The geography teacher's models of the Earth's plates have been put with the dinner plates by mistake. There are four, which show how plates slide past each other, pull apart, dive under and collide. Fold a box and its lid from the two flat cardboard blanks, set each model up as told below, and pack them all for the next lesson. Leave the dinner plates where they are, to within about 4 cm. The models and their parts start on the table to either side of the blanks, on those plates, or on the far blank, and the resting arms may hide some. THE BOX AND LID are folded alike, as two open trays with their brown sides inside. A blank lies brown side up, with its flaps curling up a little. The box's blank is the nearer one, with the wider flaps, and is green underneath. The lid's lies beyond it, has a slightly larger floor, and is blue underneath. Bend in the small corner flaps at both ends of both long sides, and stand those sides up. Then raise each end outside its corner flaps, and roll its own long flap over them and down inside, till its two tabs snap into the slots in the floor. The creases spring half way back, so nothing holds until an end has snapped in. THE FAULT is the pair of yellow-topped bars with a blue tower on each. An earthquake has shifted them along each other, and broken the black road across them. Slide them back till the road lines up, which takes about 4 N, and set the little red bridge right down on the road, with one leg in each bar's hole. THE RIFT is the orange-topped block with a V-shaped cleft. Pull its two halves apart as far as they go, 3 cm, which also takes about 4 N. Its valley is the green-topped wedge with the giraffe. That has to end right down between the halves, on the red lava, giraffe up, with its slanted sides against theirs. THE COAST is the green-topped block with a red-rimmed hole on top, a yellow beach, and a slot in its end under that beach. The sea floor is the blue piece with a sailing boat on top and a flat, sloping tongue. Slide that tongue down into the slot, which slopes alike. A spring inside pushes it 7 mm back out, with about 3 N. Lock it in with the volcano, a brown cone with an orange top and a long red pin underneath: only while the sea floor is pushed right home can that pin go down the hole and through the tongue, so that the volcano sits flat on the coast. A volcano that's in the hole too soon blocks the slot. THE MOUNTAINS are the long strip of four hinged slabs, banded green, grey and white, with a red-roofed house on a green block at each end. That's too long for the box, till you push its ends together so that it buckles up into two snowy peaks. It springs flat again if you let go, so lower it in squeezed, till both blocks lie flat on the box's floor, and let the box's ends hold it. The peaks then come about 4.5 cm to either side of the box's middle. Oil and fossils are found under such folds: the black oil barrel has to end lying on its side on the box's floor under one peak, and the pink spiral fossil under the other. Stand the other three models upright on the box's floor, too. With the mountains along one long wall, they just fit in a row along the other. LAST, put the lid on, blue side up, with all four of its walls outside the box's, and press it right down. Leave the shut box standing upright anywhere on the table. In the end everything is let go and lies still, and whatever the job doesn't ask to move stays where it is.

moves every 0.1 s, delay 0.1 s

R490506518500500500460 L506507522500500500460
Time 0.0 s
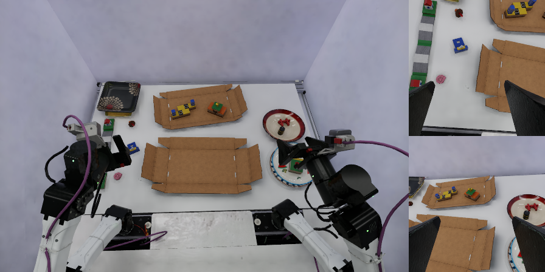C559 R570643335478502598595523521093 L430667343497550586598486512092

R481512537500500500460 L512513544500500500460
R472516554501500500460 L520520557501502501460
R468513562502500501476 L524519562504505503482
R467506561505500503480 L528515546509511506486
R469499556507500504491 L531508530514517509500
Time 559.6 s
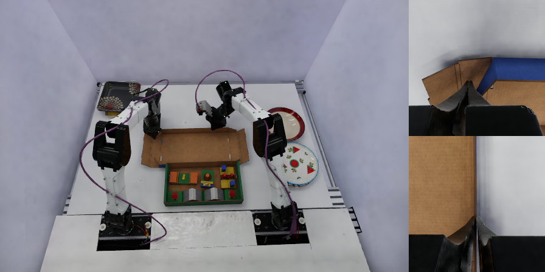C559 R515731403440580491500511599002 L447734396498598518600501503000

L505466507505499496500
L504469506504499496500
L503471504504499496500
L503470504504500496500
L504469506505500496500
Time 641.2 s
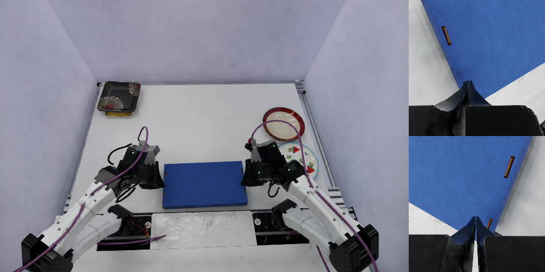C559 R543716327449582527586547521000 L467715330550581530586454480000

R496497521506505499500 L503495518506495501500
R496497519506504499500 L503495517505495501500
R495497519506504500500 L503495516505496501500
R495497518506503500500 L504495516505497500500
R495497518506503500500 L504494516505497500500
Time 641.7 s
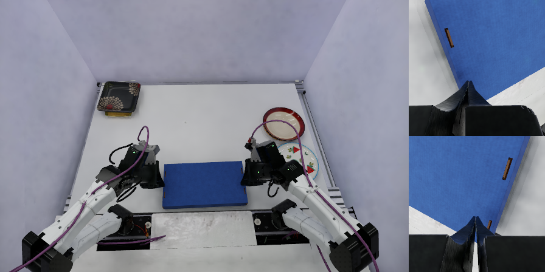C559 R543716328450582529586546519000 L466716331549581531587455481000

R495497518506503500500 L504494515505497500500
R495497518506503500500 L504494516505497500500
R495497518506503500500 L504495516505497500500
R495497518505503500500 L504495515505497500500
R495497517505503500500 L504494516505497500500
R495497516505503500500 L504495516505497500500
R496496514505502500500 L504495515505497500500
R496496514505502500500 L504495515505497500500
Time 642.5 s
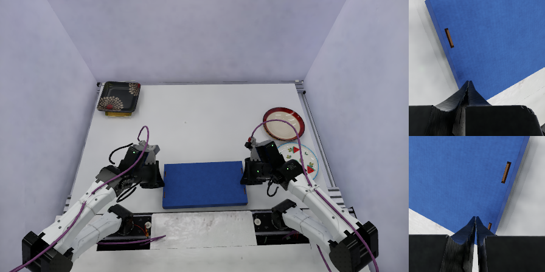C559 R543716329450582530587546518000 L466716331549581531587455481000

R496496513505502500500 L504495515505497500500
R496496513505502500500 L504495515505497500500
R496496513505501500500 L504495515505497500500
R496496513505501500500 L503495514505497500500
R496496513505501500500 L503495511504498500500
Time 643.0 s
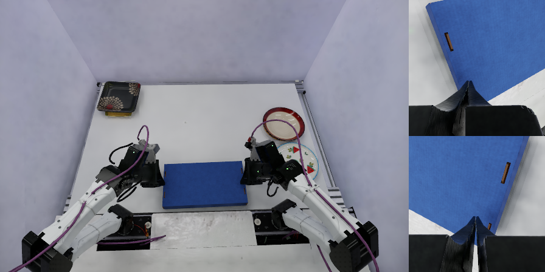C559 R543716329451582530587546518000 L467715332549580534587455481000

R496496513505502500500 L501498506
R496496513504502500500 L500500503
R496496513505501500500
R496496513505501501500
R496497513504501500500
R496497513504502500500
R498505513504501500500 L502507501
R500510514504501500500 L504513500
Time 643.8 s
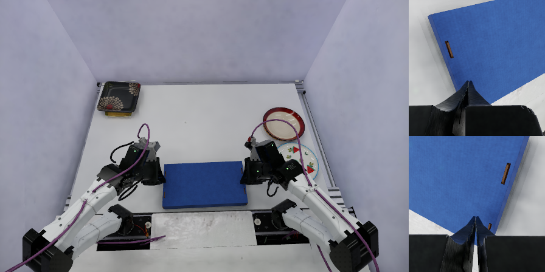C559 R543716329451582530587546518000 L467714335548580536588455481000

R500512514504501500500 L504515499
R502518512503501499500 L502520497
R502522509 L499523496497498502500
R502521507 L499522496497498502500
R501519507 L498521495497499502500
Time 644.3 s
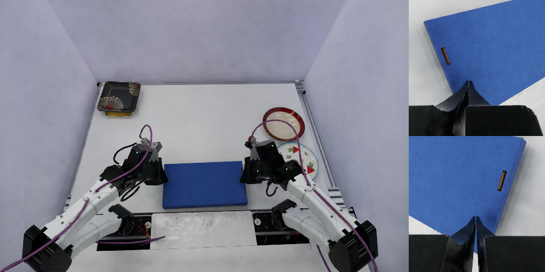C559 R543719331451581532587545519000 L469717335549579538587455481000

R501518507 L498520496
R500519507 L497520496
R500520507 L497521495
R500516506 L496519495
R500513506 L496516495
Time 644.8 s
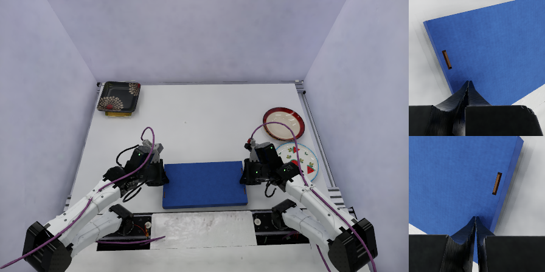C559 R543721332451581533587546519000 L470720336549579538587455481000

R501513505 L496513495
R502513504 L496512494
R502513504 L496513494497500502500
R502513503 L496513493497500502500
R502513503 L495513493497500502500
R503513503 L495513493497500502500
R503513503 L495513493497500502500
R503513503 L495513493497500502500
R502513503 L495513493497500502500
R503513503 L495513493497500502500
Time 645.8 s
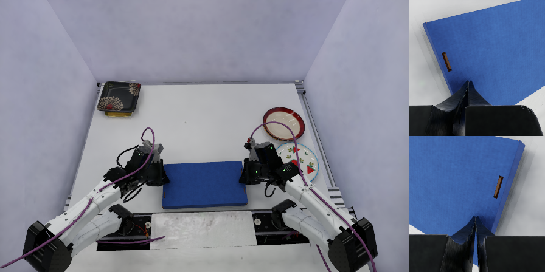C559 R542721332450580533586546520000 L470721336549578538587455481000

R503512503 L496511494497500502500
R504512501 L496510494497500502500
R504512501 L496510494497499502500
R504512501 L496509494497499502500
R504512501 L495510493497500502500
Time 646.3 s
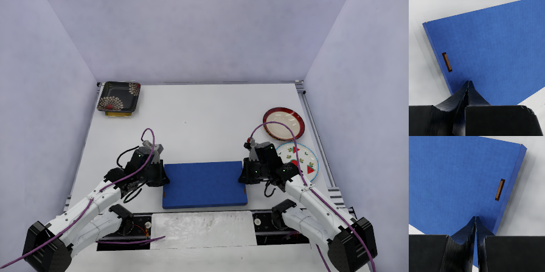C559 R542721333449579534586547521000 L470721336549578539587454481000

R513495504499500497540 L486492496497500503540
R521477508499500497540 L478474499497500503540
R529461511499500496540 L470458501497501503540
R532453508498499495523 L466450500496501504522
R527447505498496497518 L470445496496505502518
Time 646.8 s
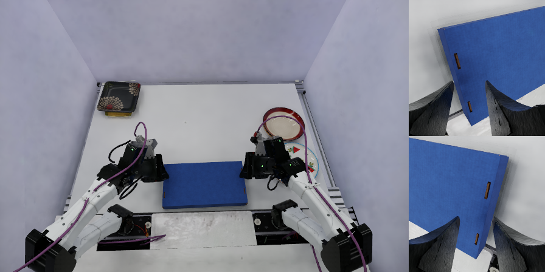C559 R549711338451579537587546517050 L463710341546578543588455486050

R525447502497495498510 L473446492495507502510
R516466497496494499500 L482467487493508502500
R507485492496494500500 L492485483493508501500
R500500489496494500500 L500501480492508500500
R498502492496496500500 L502503483493506499500
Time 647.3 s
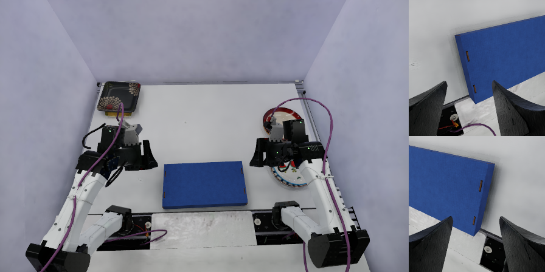C559 R556698339452580536588545518060 L455697342545579542589457485059

R498500497498497500500 L502499488496505499500
R498499499 L502498491497504499500
R498499501 L502498491497503499500
R497499501 L502498492497503499500
R497498502 L502497493498503498500
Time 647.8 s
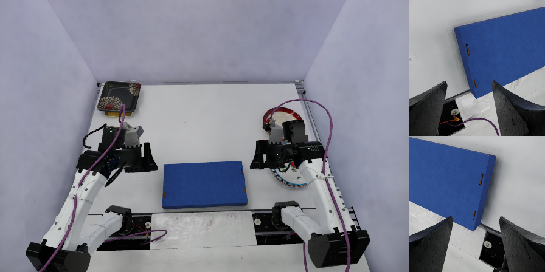C559 R556698338452581534588544519060 L455697341546580539589457484059

R497498502 L502497493498503498500
R497498502 L502497493498503498500
R497498502 L503498493498503499500
R497498502 L503498493498503499500
R497498502 L502498493498502499500
R498497502 L502498493498502499500
R498497501 L502498493498502499500
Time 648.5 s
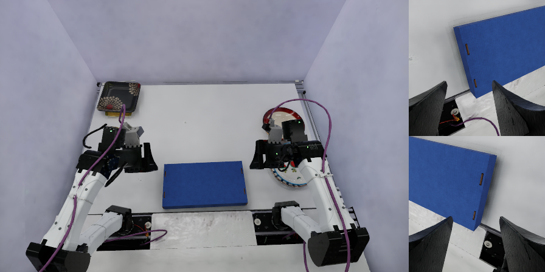C559 R556699338451581533587545519060 L455697340546580539589457484059

R499497501 L502498493498502499500
R499498501 L502497494498502499500
R499497501 L502498493498502499500
R499497501 L502497494498502499500
R499498501 L502497495498502499500
R499498501 L502497495
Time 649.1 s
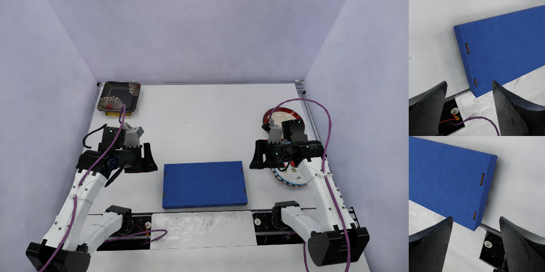C559 R556698338451581533587545519060 L455698340546580539589457484059

R499498501 L502497495
R499498501 L502497496
R499498501 L502497496
R499498501 L502497496
R499498501 L502497496
R500498501 L502497496
L502496496
L502496498
L501497499
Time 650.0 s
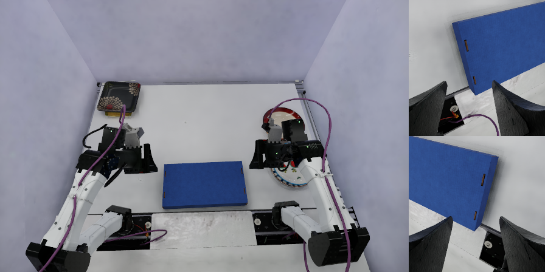C559 R555698339451581533587545520060 L456697339546580537588456484059

hold
hold
hold
hold
hold
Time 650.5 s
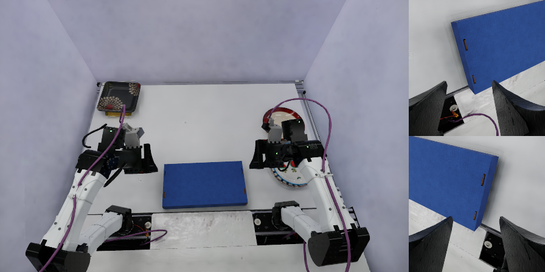C559 R555698339451581533587545520060 L456697339547580537588456483059

done
